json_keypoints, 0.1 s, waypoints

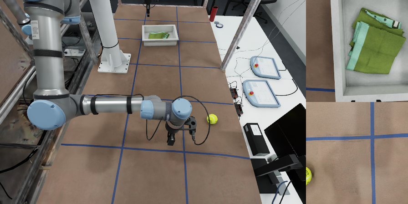R 481 -777 193, -8 7 -99, -1 -100 -7, 88. L 281 469 227, 0 1 -100, 6 -100 -1, 34. Camera 409 -1133 994, -3 58 -82, 100 5 1
{"right": {"points": [490.6, -784.8, 312.5, 481.5, -722.9, 196.8, 480.2, -830.2, 189.5]}, "left": {"points": [281.2, 468.3, 346.5, 282.2, 442.3, 226.3, 279.2, 496.0, 226.7]}}

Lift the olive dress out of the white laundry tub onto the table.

{"left": {"points": [293.7, 474.0, 313.6, 300.6, 453.3, 192.6, 278.2, 502.3, 195.0]}}
